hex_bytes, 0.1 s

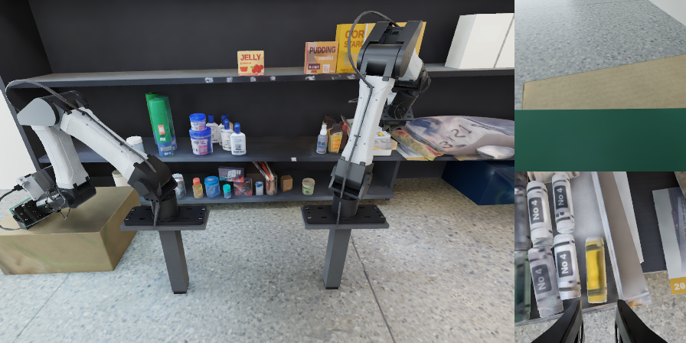R 476 305 930, 9 80 59, 99 -3 -11, 23. L -723 494 690, -89 39 23, 25 -2 97, 88. Camera 439, 0 46 89, 100 0 0

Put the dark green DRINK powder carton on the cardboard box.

800800800800800800C647DE7FD80D800800800259
